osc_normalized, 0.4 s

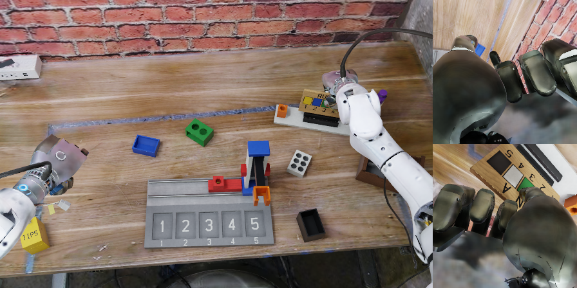R 738 -357 120, 14 -4 -99, -95 27 -14, 5, tips 5 -153 240, 4 -164 240, 12 -136 156, 36 -137 149, 50 -146 133. L 482 324 268, 33 25 -91, 91 -33 24, 29, tips -41 151 228, -40 190 226, -16 150 130, 6 152 125, 21 164 111. Camera 27 31 1134, 50 -4 -87, -8 -100 0

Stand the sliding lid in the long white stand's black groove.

[-0.006, -0.005, -0.074, -0.003, -0.005, 0.008, 1.00, 0.000, 0.000, 0.000, 0.000, 0.000, 0.000, 0.000, 0.000, 0.000, 0.000, 0.000, 0.000, 0.000, 0.000, 0.000, 0.000, 0.000, 0.000, 0.000, 0.000, 0.000, 0.33, 0.000, 0.000, 0.000, 0.000, 0.000, 0.000, 0.000, 0.000, 0.000, 0.000, 0.000, 0.000, 0.000, 0.000, 0.000]
